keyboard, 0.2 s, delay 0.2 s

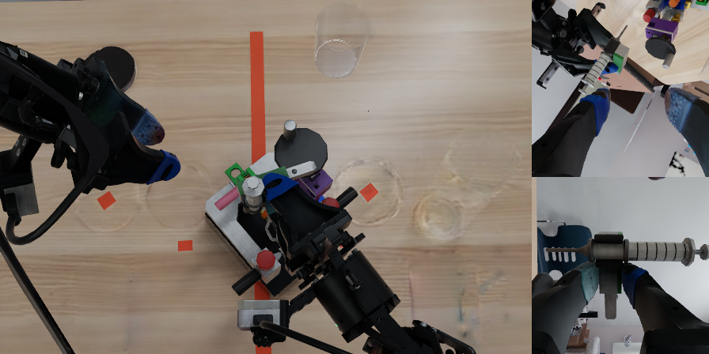R 4 546 167, -59 0 81, 0 -100 0, 18. L -86 494 179, 70 70 -10, -37 49 79, 43. Camera 816, 0 95 30, 100 0 0

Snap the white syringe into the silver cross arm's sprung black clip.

R> a11 f16 w4 i5 q4 l3 x18 L> a5 f6 s3 k6 q4 l3
